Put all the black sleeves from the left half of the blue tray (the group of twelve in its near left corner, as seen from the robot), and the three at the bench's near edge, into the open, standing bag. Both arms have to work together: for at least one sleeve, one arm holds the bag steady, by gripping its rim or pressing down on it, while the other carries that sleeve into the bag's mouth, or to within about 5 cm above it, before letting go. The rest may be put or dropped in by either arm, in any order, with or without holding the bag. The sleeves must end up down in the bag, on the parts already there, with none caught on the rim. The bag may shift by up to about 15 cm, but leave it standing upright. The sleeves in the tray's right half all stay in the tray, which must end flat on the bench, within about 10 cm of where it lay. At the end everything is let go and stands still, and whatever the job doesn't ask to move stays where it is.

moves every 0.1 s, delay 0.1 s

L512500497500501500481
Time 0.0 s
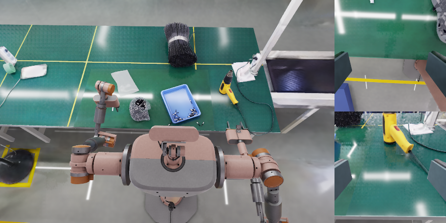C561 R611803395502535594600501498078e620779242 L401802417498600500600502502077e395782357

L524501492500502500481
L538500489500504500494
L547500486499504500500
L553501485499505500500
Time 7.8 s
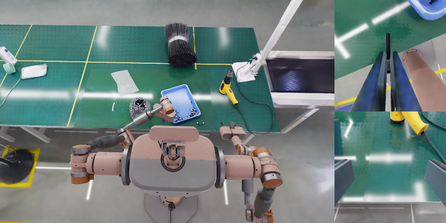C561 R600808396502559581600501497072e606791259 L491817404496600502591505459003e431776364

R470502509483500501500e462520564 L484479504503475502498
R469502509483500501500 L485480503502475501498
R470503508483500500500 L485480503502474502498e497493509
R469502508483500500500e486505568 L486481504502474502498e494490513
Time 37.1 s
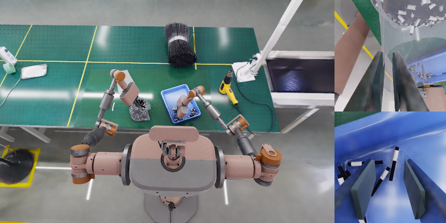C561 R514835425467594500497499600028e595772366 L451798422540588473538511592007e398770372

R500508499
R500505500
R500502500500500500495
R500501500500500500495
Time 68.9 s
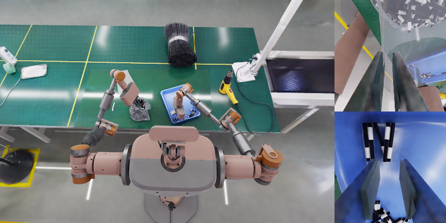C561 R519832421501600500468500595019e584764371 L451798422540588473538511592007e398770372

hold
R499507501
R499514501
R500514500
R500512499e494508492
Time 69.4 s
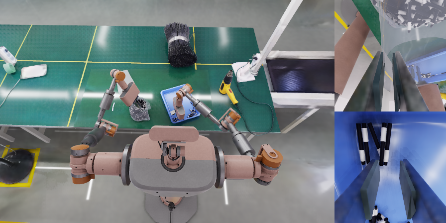C561 R518835421500600501468500595019e583764371 L451798422540588473538511592007e398770372

R500508500e494507492
R498505499
R497503499
R495501499
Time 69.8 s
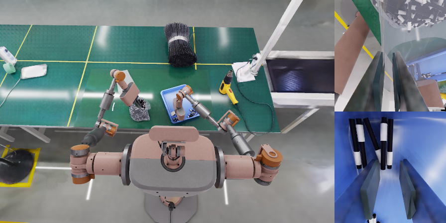C561 R519838421501600501468500595019e581766369 L451798422540588473538511592007e398770372

R494501499
R494502499
R495501499500500501495
R495501499500500501495
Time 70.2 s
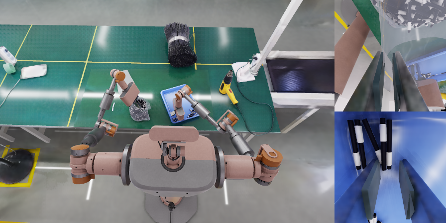C561 R518838422502600501469500595017e580766369 L451798422540588473538511592007e398770372

R494503495499499502493e497504496
R499500498499500501494
R499501499500500501495
R499501499500500500495
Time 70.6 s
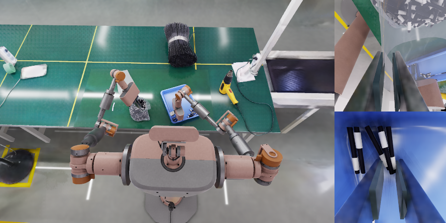C561 R517838422501600501468500595012e579766368 L451798422540588473538511592007e398770372

R499501499500500500495
R499494500500500500506
R500488500
R501476500
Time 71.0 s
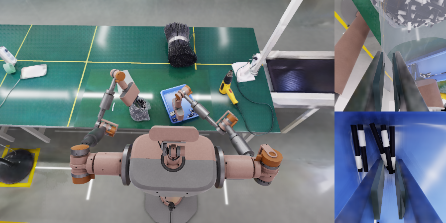C561 R517838421501600500468500595010e579766368 L451798422540588473538511592007e398770372

R502467501500500501506
R501473502
R501482502
R500491501
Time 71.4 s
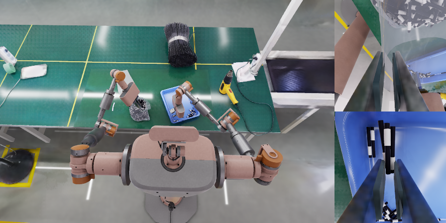C561 R517827421500600501467500594008e581764370 L451798422540588473538511592007e398770372

R500498500
R500500500500500500506
hold
hold
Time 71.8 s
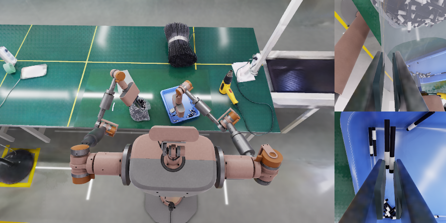C561 R517825421500600501467500594007e581763371 L451798422540588473538511592007e398770372

hold
hold
hold
hold
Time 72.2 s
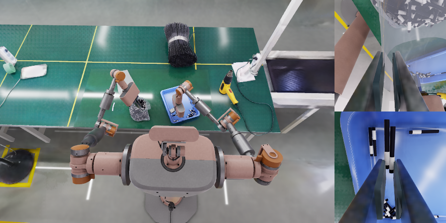C561 R517825421500600501467500594007e581763371 L451798422540588473538511592007e398770372

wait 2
R490491500500504504500
R480482500500508509500
R469471501500512515500
R461464501501515518500
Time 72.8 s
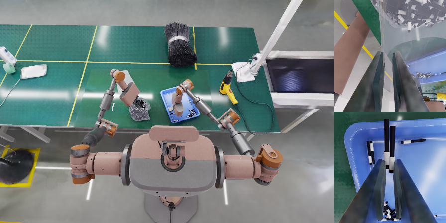C561 R511820421491600501476497597007e581764371 L451798422540588473538511592007e398770372

R458461501501515519500
R458461500501514520500
R457461500501515520500
R458461501501516520500
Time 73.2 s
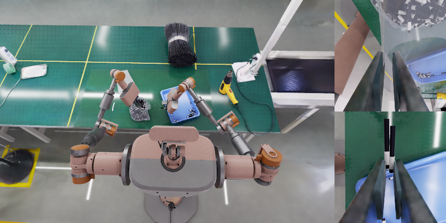C561 R494804423465593509502492600007e579766368 L451798422540588473538511592007e398770372

R457461501501515520500
R458463501501515520500
R457477504501516520500e495511487
R456490507501516520500e498513486
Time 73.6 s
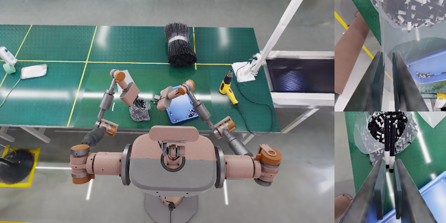C561 R478790424445581520525493596007e575770363 L451798422540588473538511592007e398770372

R465507507502511515500
R473517508501508511500
R486512504500505505514e501504496
R496504500500501501512e504499504
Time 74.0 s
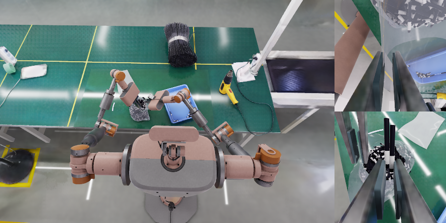C561 R463790428432565534544500590007e573775356 L451798422540588473538511592007e398770372

R500500500
hold
hold
hold
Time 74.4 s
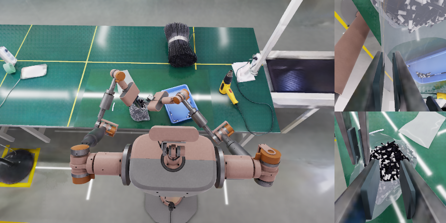C561 R462791428432565534545500589019e574775356 L451798422540588473538511592007e398770372

hold
hold
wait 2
R509493496497504497500
R518486492494507495500
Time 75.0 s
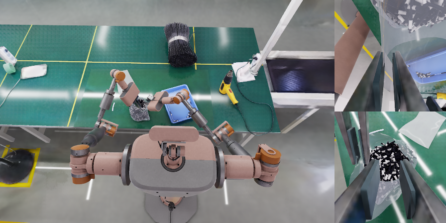C561 R463791427433566534546501589019e574775357 L451798422540588473538511592007e398770372

R529486489492510492533e509489517
R539491487489513489533e511486520
R543506489489514487513
R542517491488515487500
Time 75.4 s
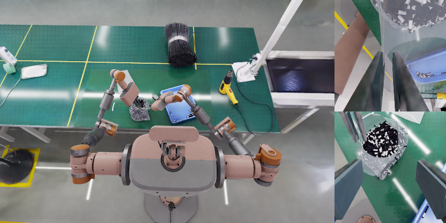C561 R476787422448578534562507578052e576771362 L451798422540588473538511592007e398770372

R543524491487516487500
R543527490486516487500e507496506
R543527490486515487500e508496507
R544528491487515487500
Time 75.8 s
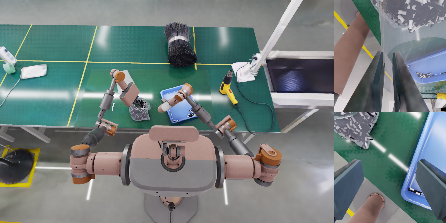C561 R494797417471592526580509559052e577770363 L451798422540588473538511592007e398770372

R543528490487516487500
R542528490486516487500
R532535492489512490500
R522541494492509493500
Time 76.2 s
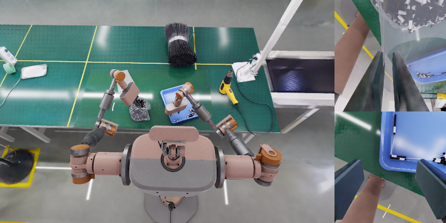C561 R512810413493599511592503538052e579770364 L451798422540588473538511592007e398770372

R511538496495506496500e507506497
R503532498498503498500e506504498
R501517500
R501504500
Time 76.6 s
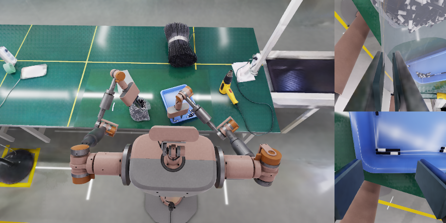C561 R516824411499600505595500531052e581773362 L451798422540588473538511592007e398770372

hold
hold
R500505502499499503468
R501509504498499506468
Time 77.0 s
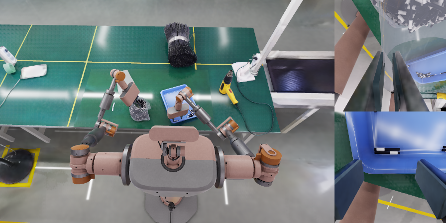C561 R516825412498600505595500531043e581773362 L451798422540588473538511592007e398770372

R503514507497500508488
R504517509496500510500
R504515507496500509500
R504512505497500507500e516503501
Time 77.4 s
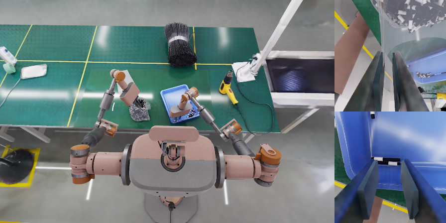C561 R517829414487599501594512532022e586776361 L451798422540588473538511592007e398770372

R502513503499500504500e512501502
R502516501
R501513500
R501510499
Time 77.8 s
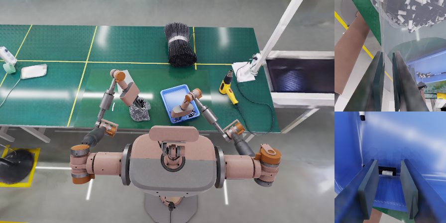C561 R518835416480598499593519532022e590777360 L451798422540588473538511592007e398770372

R496505498
R491502498
R493501501e498494507
R495501504e500493508
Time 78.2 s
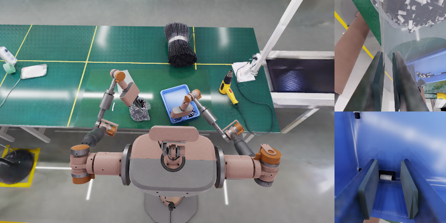C561 R517837416481598499593518532022e589777360 L451798422540588473538511592007e398770372

R494501506
R493500508
R500500500500500500500
R500500500500500500500
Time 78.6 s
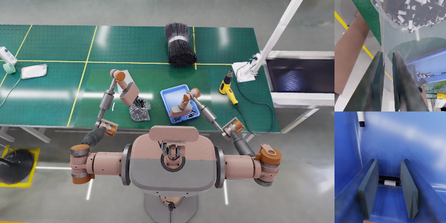C561 R516837417481598498593518531022e588775362 L451798422540588473538511592007e398770372

R497501503
hold
hold
hold
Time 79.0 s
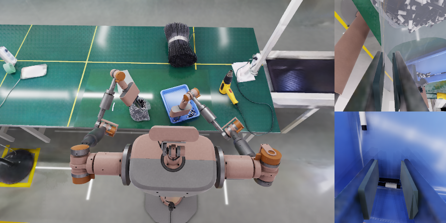C561 R515837418481598499593519531022e588775362 L451798422540588473538511592007e398770372

R502499499
R505499499
R505500495
R504501492
R501501494
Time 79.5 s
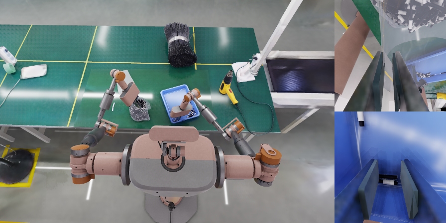C561 R516837417481598499593519532022e590775362 L451798422540588473538511592007e398770372

R498501497
R497500498
R497500498e502497504
R497500500e502495506
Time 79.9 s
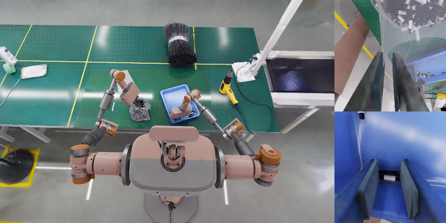C561 R516837416481598499593518532022e590776361 L451798422540588473538511592007e398770372

R498500502
R498500504
R497500505
R495500505
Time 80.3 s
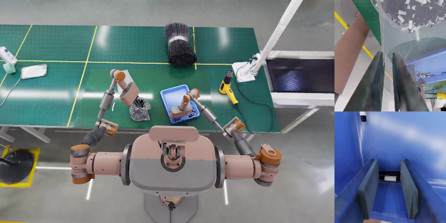C561 R515837416481598499593518531022e590774363 L451798422540588473538511592007e398770372

R495500505
R494500506
R494500506
R496500504
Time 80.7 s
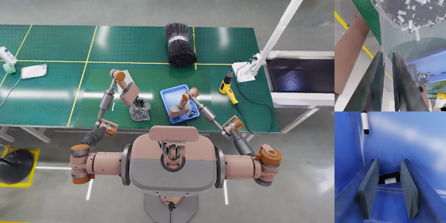C561 R514837419481598499593518531022e588773364 L451798422540588473538511592007e398770372

R496499503
R495500504
R496500503
R496500502
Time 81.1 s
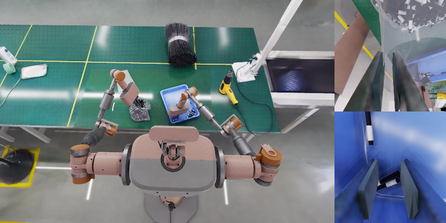C561 R512837420481598499593518531022e586771365 L451798422540588473538511592007e398770372

R495500502
R496500502
R498500501
hold
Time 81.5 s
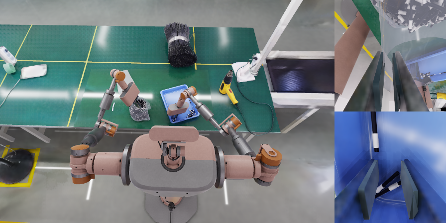C561 R511837421481598499593518531022e584770366 L451798422540588473538511592007e398770372

hold
R501488499
R502476499
R502481499499510498525
R502489499499520495525
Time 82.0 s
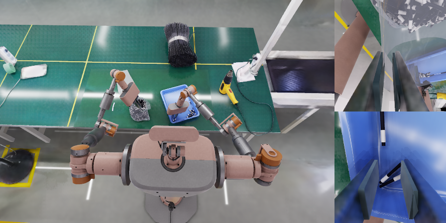C561 R511832421481598499594518529031e584770366 L451798422540588473538511592007e398770372

R502492498499521494506
R500492496498521495500
R500493496498522495500
R501493496498522494500
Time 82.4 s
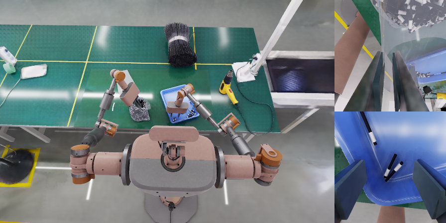C561 R512829419490599501599510495047e581769366 L451798422540588473538511592007e398770372

R500492495498521494500
R500492495499521495500
R500494497499516496500
R500496498499512497500
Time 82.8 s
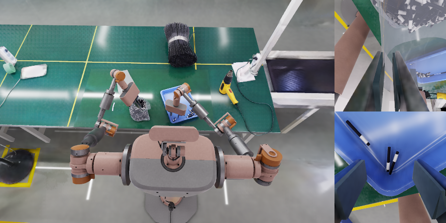C561 R512826418498600501593502463047e576767366 L451798422540588473538511592007e398770372

R500498499499507498500
hold
hold
hold
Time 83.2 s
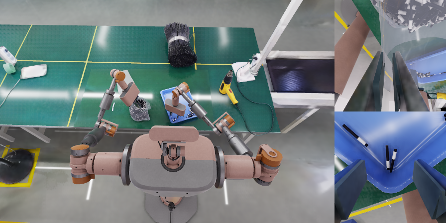C561 R512825417500600500589500455047e574766366 L451798422540588473538511592007e398770372

hold
R501503500500501500495
R501507501500502500495
R502508502500503500492
R502509502500503500492
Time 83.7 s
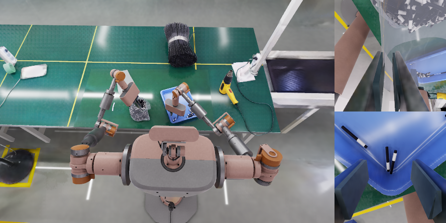C561 R512826418500600500589500455043e574766366 L451798422540588473538511592007e398770372

R502509502500502500492
R502509502500502500492
R501509501500502500494
R501509500
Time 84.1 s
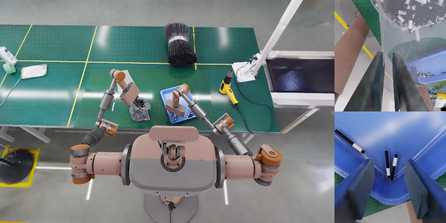C561 R513830418500600500587500451029e574767365 L451798422540588473538511592007e398770372

R500508500
R500508500
R501509501500501500500e503499502
R501509501e503499503
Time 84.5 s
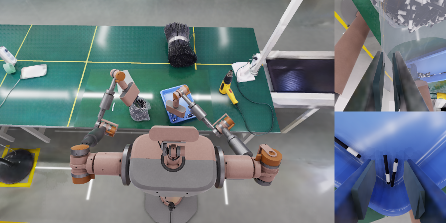C561 R513833419500600500587500450028e574768365 L451798422540588473538511592007e398770372

R502510500
R500511500
R500508500
R500505500
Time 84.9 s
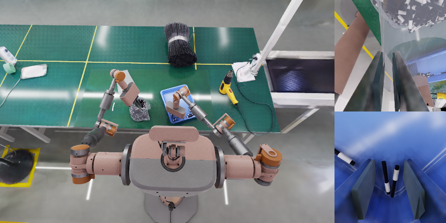C561 R513837419500600500586500449028e575768365 L451798422540588473538511592007e398770372

R500502500500500500495
R500501500500500500495
R500501500500500500492
R500500500500500500492
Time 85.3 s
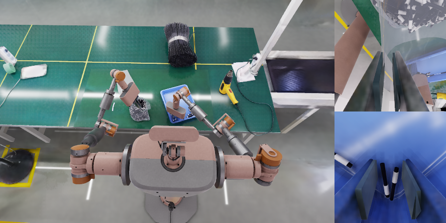C561 R513838419500600500586500449022e575768365 L451798422540588473538511592007e398770372

R500500500500500500492
R500501500500500500492
R500501500500500500494
R500500500500500500495
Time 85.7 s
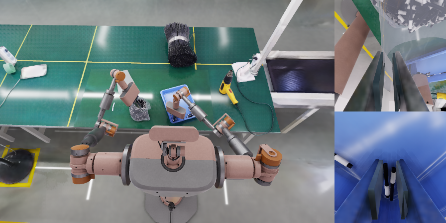C561 R514838419500600500586500449011e575768365 L451798422540588473538511592007e398770372

R500500500500500500495
R500500500500500500495
R500500500500500500495
R500500500500500500495
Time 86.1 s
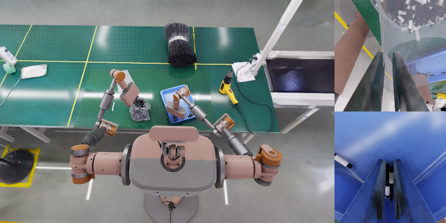C561 R514838419500600500586500449007e575768365 L451798422540588473538511592007e398770372

R500500500500500500495
R500494500500500500506
R500487500
R500476500
R500467500
R500472501
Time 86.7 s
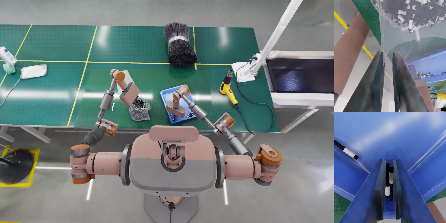C561 R513834418501600500586499450007e575767365 L451798422540588473538511592007e398770372

R499481501
R500491501
R500497500
hold
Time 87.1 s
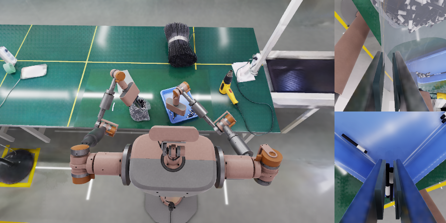C561 R513825418500600500587500450007e575765367 L451798422540588473538511592007e398770372

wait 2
R492492502503496503500
R484484504506492505500
R474475506509487509500
R467469507511484511500
